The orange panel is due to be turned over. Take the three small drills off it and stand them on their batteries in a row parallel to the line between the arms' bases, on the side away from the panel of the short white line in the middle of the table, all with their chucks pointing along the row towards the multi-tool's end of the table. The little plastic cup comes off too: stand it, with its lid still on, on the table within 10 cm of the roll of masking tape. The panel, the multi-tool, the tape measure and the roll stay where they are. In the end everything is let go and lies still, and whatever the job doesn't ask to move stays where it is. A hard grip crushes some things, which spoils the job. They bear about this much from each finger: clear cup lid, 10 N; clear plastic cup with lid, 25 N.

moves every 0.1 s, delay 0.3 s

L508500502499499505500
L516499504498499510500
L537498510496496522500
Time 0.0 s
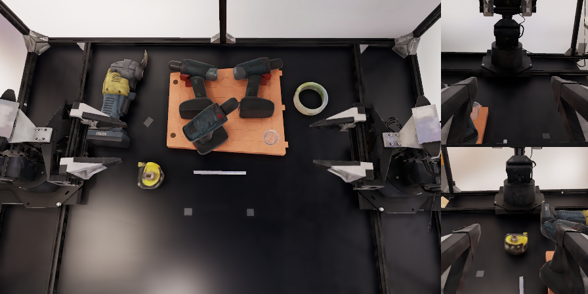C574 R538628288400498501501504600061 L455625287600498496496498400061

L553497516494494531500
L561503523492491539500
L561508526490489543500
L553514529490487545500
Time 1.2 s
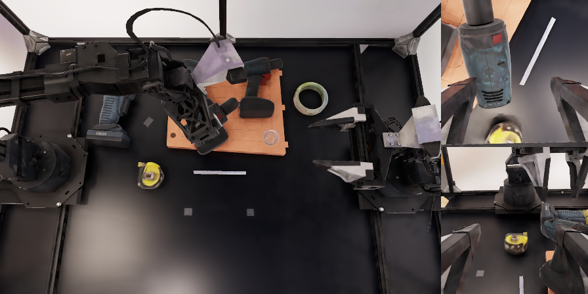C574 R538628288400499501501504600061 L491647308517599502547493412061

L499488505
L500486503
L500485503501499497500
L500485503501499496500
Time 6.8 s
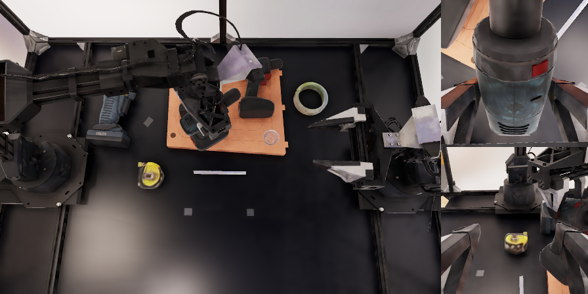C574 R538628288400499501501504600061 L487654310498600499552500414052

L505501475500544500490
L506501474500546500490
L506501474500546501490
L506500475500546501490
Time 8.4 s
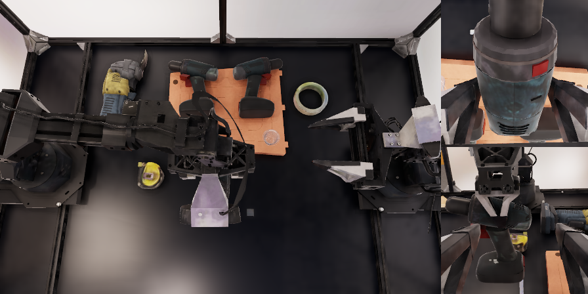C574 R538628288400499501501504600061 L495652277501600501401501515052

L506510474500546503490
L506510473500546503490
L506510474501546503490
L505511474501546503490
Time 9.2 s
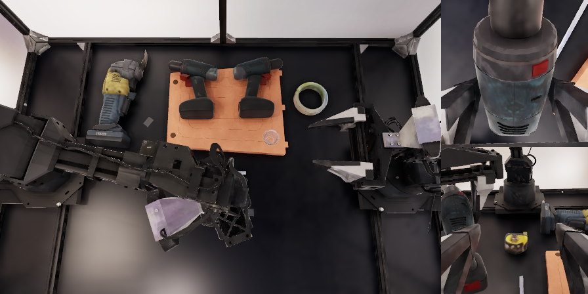C574 R538628288400499501501504600061 L499652258502600500478500598052

L498553498501504504490
L497549501501501505490
R495505502500501495500 L496535501501501505490
R489510504500501490500 L494524501501501505490
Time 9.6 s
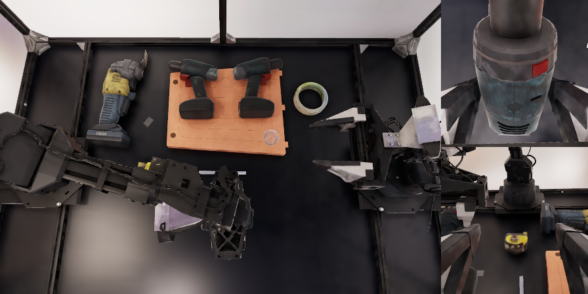C574 R538628288400499501501504600061 L501663254504600499500501600052

R478524511500503478500 L494517501501500504490
R470532518500506469500 L494516501501500504490
R469545524499507460500 L495514501501500504490
R473550526497508456500 L494513501501500504490
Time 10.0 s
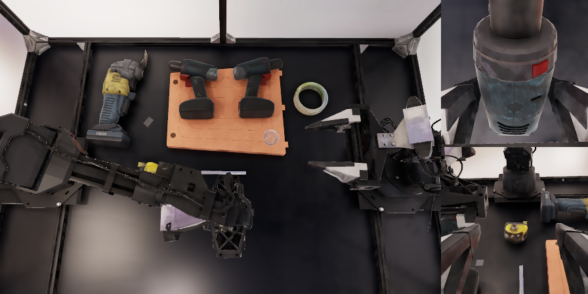C574 R535633289401512502502503600061 L501668254503600500500500600052

R482552528495508454500 L496511501501500504490
R489550528495508454500 L497508501
R498546528494508454500 L498504500500500501514
R505544527493508455500 L500501500500500500509
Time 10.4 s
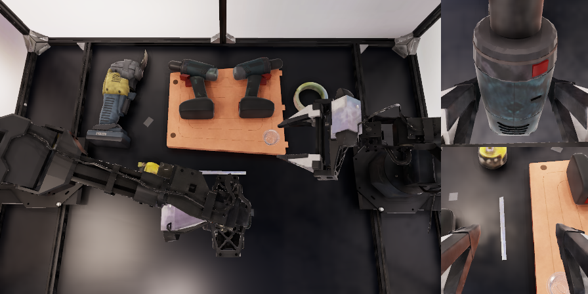C574 R526652297422561509513502599061 L500671255501600500500500600052

R512537527492508457500 L499492500500500500508
R515531524492508459500 L500481500
R514519519494506469500 L501462500
R510509513495504479500 L502447499
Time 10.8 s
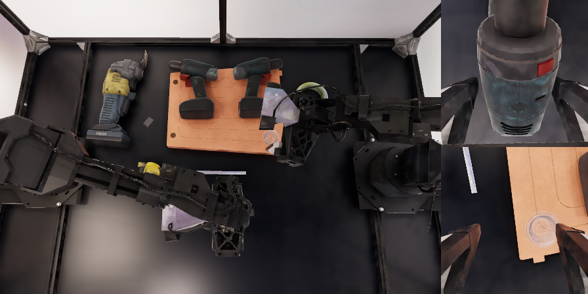C574 R527671306470595506523501597061 L499672255499600501500499600060

R504499508497503490500 L503448499
R501494504 L503456499
R498492502 L502474500
R498491502 L501489499
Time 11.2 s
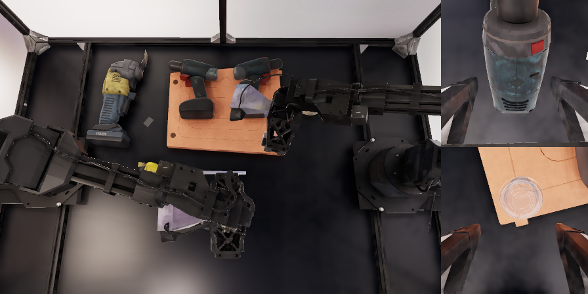C574 R532678311502600500529500596061 L499659255499600501500499600060

R498492502 L502497500
R498491501 L502497499
R498491502 L503498499
R499493501 L503498500
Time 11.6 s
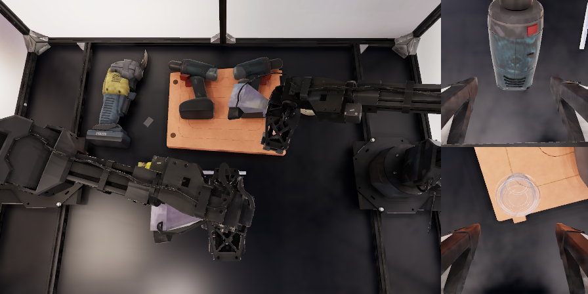C574 R532678311504600499529500596061 L499653255499600501500499600060

R500496501 L502499499
R499497500
hold
hold
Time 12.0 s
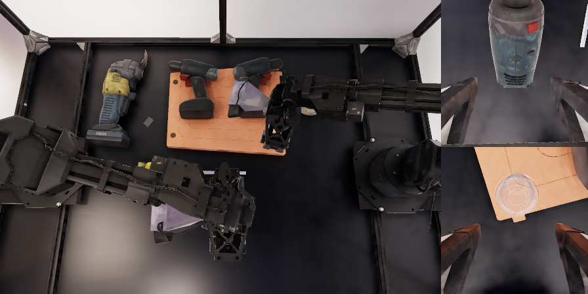C574 R532677311502600500529500596061 L499653255500600500500500600060

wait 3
R504510498
R507521497
R508534497
R507543497
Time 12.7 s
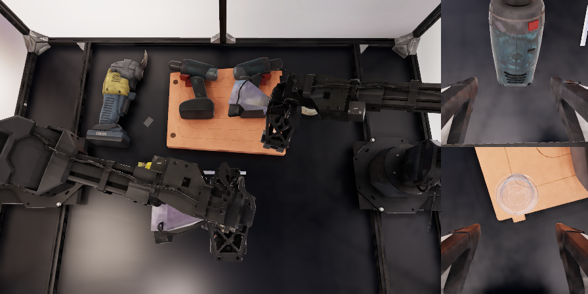C574 R531676312501600500529500596061 L500652255500600500500500600060

R507539497
R507535497
R506533497
R507525497
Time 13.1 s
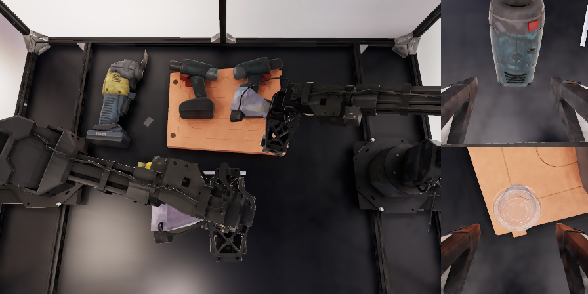C574 R532686311499600500529500596061 L500652255500600500500500600060

R507516497
R507510497
R507509497
R507509497
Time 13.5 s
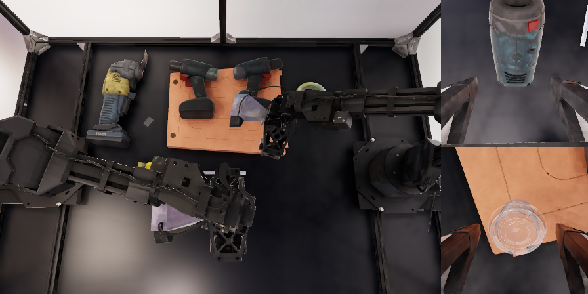C574 R532692311499600500529500596061 L500652255500600500500500600060

R502506499
R497504501
R497502501500500500495
R496499501501500501495
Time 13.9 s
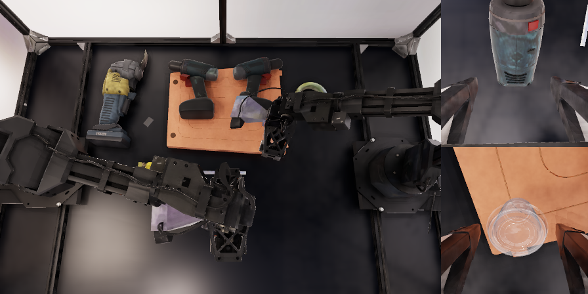C574 R533694311501600500529500596061 L500652255500600500500500600060

R496498501501500501495
R496498501501499501495
R496498500500499501495
R496498500500499501495
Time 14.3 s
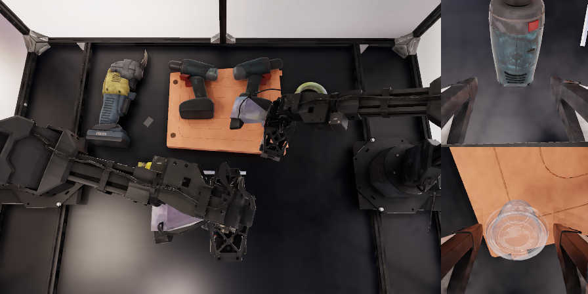C574 R533695311502600500530500595056 L500652255500600500500500600060

R496498500500499501495
R497498500500499500495
R499499500500499500495
hold
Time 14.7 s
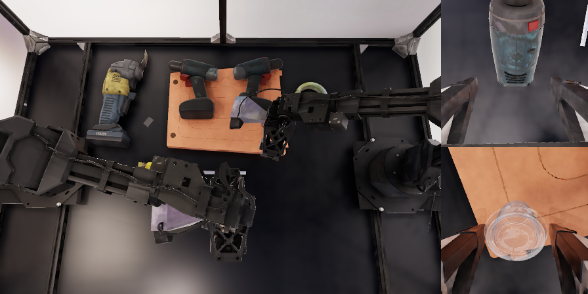C574 R532695311501600500530500595049 L500652255500600500500500600060

hold
hold
hold
R500493499
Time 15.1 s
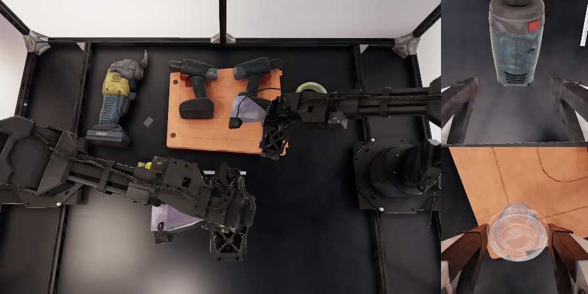C574 R532695311501600500529500596046 L500652255500600500500500600060

R500485499
R499478500
R499475500
R499482500
R499490500
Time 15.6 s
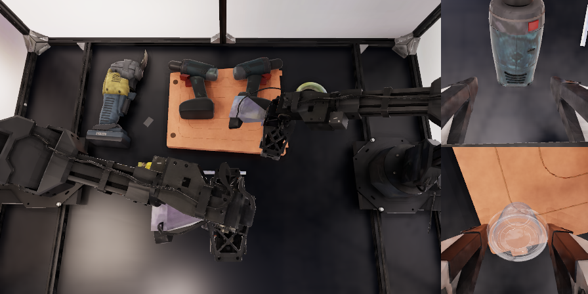C574 R532692311502600500529500596046 L500652255500600500500500600060

R498494500
R499495501
R499495501
R499496500
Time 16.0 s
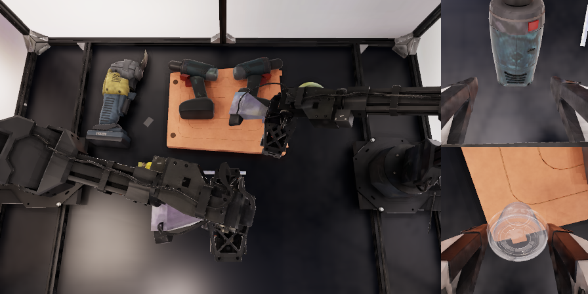C574 R532689311502600500529500596046 L500652255500600500500500600060

R499497500
R499498500
hold
hold
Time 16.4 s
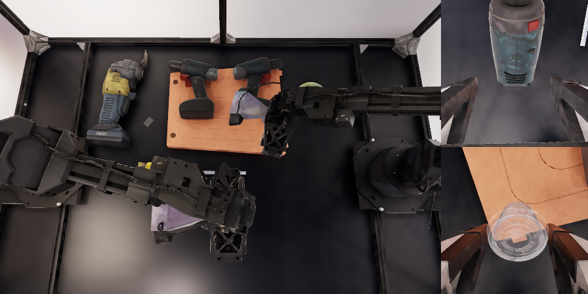C574 R532688311502600500529500596046 L500652255500600500500500600060

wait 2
R505500503500494500500
R509500505500487500500
R520502509500473499500
R530505514500462499500
R537506517500456499500
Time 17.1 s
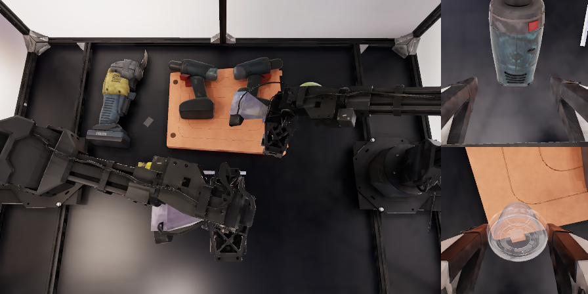C574 R532686311500600500520500598046 L500652255500600500500500600060

R539507518500455499500
R540508517500455498500
R539508517500454498500
R540508516500454497500 L498502507499496501500
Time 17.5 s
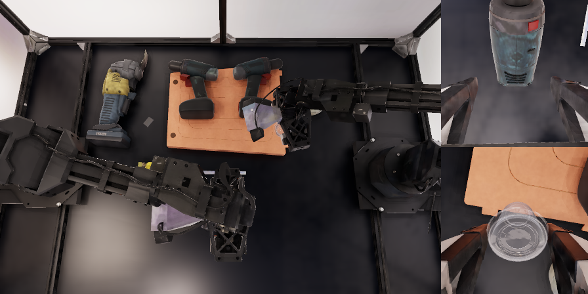C574 R541687317499600502464498593046 L500652255500600500500500600060

R540508515499454498500 L496503514498493502500
R536518513499461497500 L491506535496482504500
R531528510499469497500 L487506555494472506500
R521535504498483497500 L485505572493464506500
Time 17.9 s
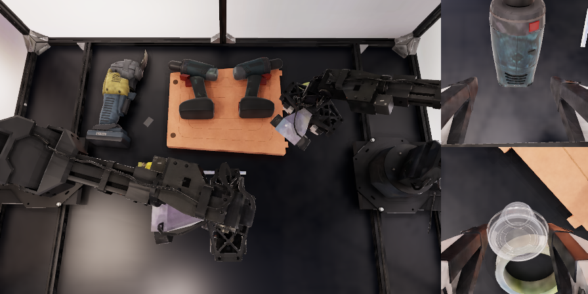C574 R551687323498600503416497554046 L499654255499600500498500600060

R514539499498494497500 L483507577492461506500
R511529497498500497500 L482508576491461507500
R510518496498501497500 L481509574491461507500
R510511495497501496500 L480509572490460507500
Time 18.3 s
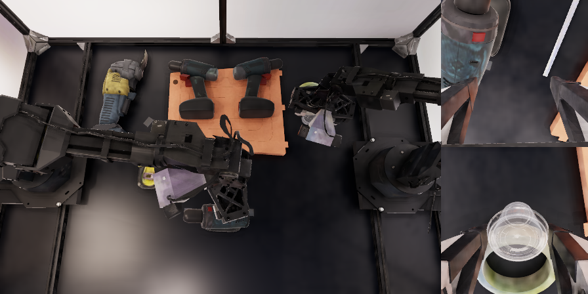C574 R556695326497600504404496528046 L495658275492599491460505592060

R510510495497501496500 L480510573490460507500
R510509496497501496500 L481510572489460506500
R510508496498501497500 L481510572489460506500
R508506497498500497515 L481513571488459507500
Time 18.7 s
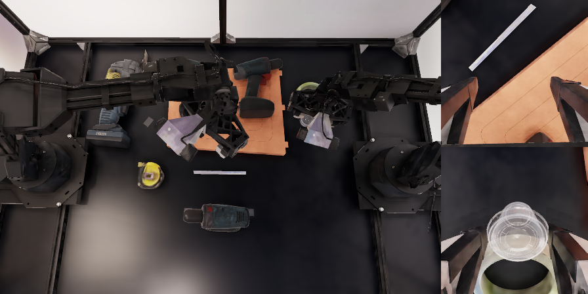C574 R556697326497600504404496528046 L490663301490597476422508562060

R505504498499500498515 L481516571487460508500
R502493500500500500509 L482516566487463507500
R501483500501500502500 L485512563489465505500
R500465501503500505500 L490508547491474503500
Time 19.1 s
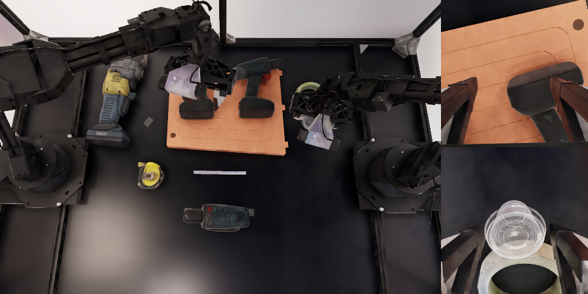C574 R558699325499600502404499529059 L485667326498592461401505516060

R498452501505500507500 L494504531494482502500
R497454501505500506500 L497501515496491500500
R495462502504500506500 L501498505498497499500
R494477503503500504500 L500498502
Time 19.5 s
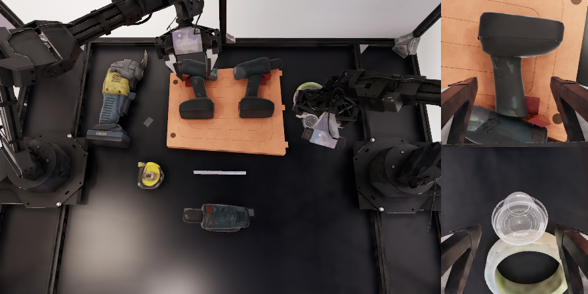C574 R560690324497600504404496529060 L480671345507588453402498481060

R495488503 L500497502
R495493502 L499498502
R495494502 L500497503
R495494503 L500498502
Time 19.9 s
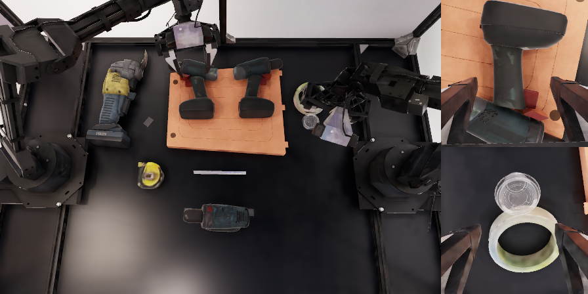C574 R560682324493600507405492529060 L480671345508588452402498479060

R496496502 L499498502
R498497501
R499498501
hold
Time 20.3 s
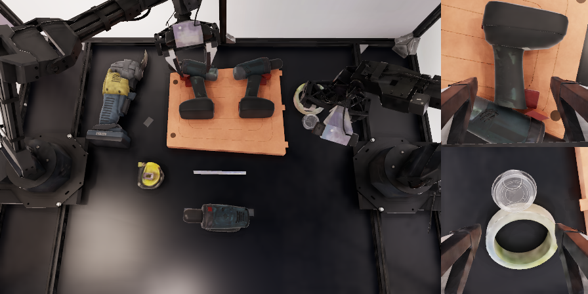C574 R559681325492599508405490528060 L480671346509587452402499479060

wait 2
L498509499
L497518499
L498530499
L499538500
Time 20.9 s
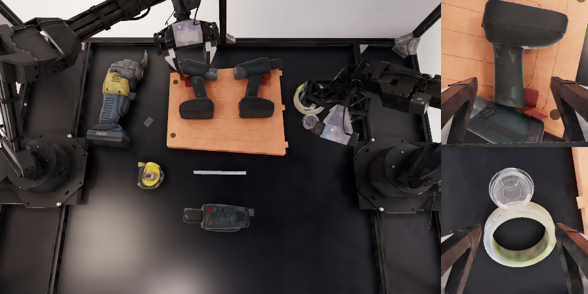C574 R559681325492599508405490528060 L480671346509587452402499478060

L500537499499501501500
L501537494
L501539488
L501529489
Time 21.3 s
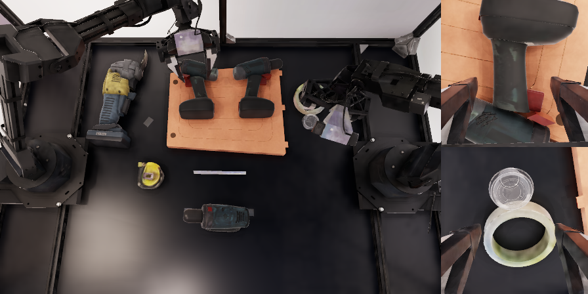C574 R559681325492599508405490529060 L481681346510587452402500478060

L501523487
L502522483
L502517485
L502510488
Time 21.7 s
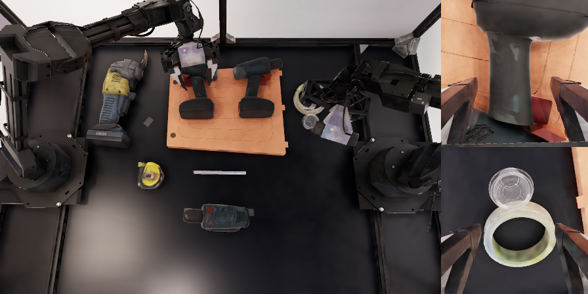C574 R559681325492599508405490529060 L481691345511587453403499477060

L500505492
L499505494
L502505494
L505504495
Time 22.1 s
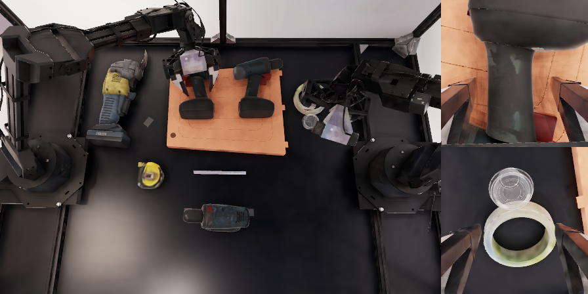C574 R559681325492599508405490529060 L481694343511587453403500477060

L504502497500502501460
L504499500500501500460
L503498501501501500460
L502498502501500500463
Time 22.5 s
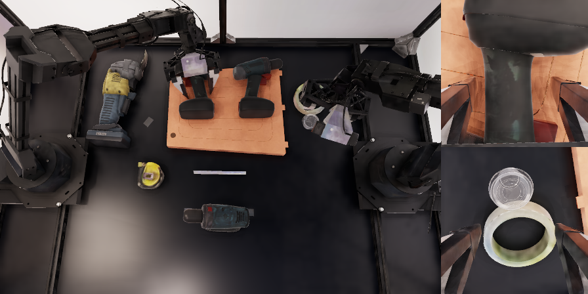C574 R559681325492599508405490529060 L482696341509587451402498479047

L503497501501500499463
L503498501501500499463
L502488502
L502478501
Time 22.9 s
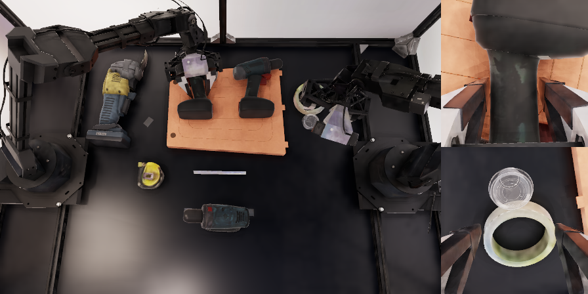C574 R559681325492599508405490529060 L482695341508587451402498479039

L502459500
L502441501
L503441502
L502449502502501497490
L502467501
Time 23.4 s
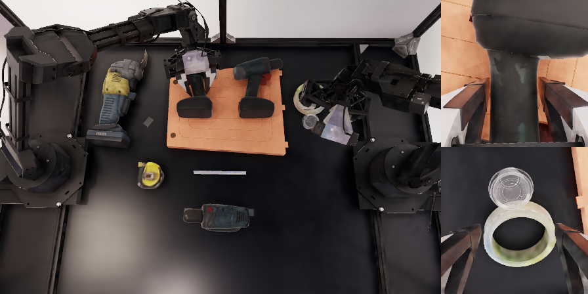C574 R559681325492599508405490529060 L482688341507587450402496479039

L502479500501500498464
L501485502502499498469
L501486502502499497471
L501487502502499497471
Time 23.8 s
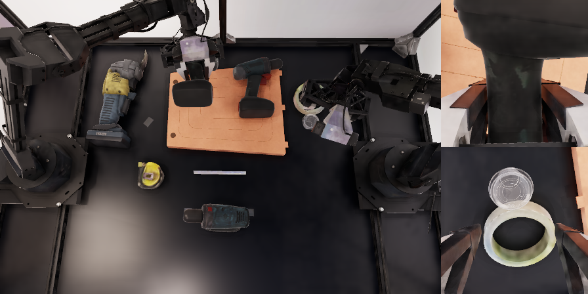C574 R559681325492599508405490529060 L482678341506587450402496480030

L501487502502500497471
L500490502
L500495501
L500498501
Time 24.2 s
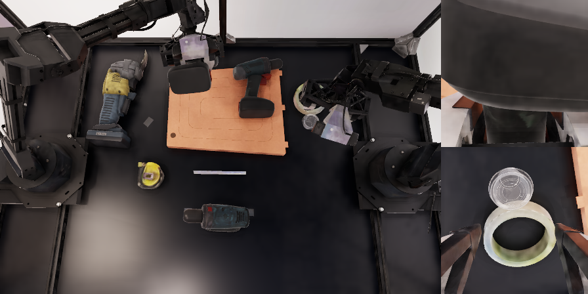C574 R559681325492599508405490529060 L482676341508587452402497480030

hold
hold
hold
hold
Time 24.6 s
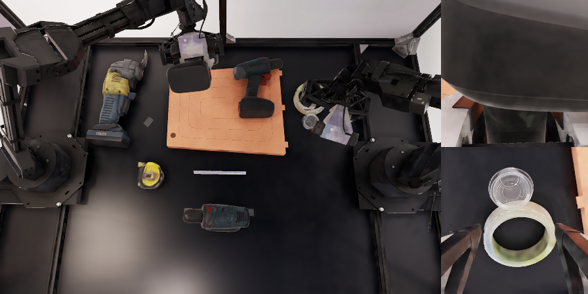C574 R559681325492599508405490529060 L483675341508587452402498480030

L500507500504500501490
L499514498508499502490
L499525493514500504490
L500534488518501505490
L500537485520502506490
L500534486519502505490
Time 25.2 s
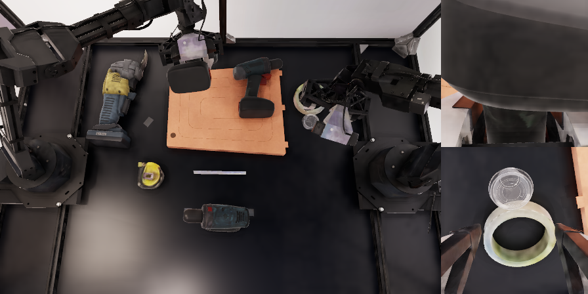C574 R559681325492599508405490529060 L482678343509591460403500478030

L499526490514502504490
L497523494509501503490
L496521496506501503490
L497519497505501503490
